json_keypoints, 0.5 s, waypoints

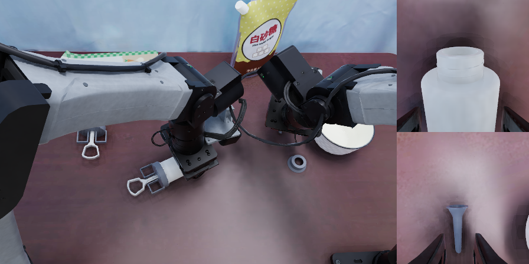R 304 -174 47, 47 -15 -87, -27 -96 1, 25. L 222 37 25, 1 -3 -100, -90 -45 0, 64. Camera -27 47 584, 49 -5 -87, -5 -100 3
{"right": {"points": [248.2, -156.6, 151.6, 310.3, -152.2, 46.5, 297.8, -195.9, 47.1]}, "left": {"points": [220.7, 40.8, 144.7, 184.5, 18.0, 25.0, 259.9, 55.5, 24.7]}}

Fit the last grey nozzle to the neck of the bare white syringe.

{"right": {"points": [253.2, -156.5, 139.0, 315.7, -150.8, 34.1, 303.0, -195.9, 34.5]}, "left": {"points": [220.8, 40.8, 145.0, 184.5, 17.7, 25.2, 260.3, 55.6, 24.9]}}
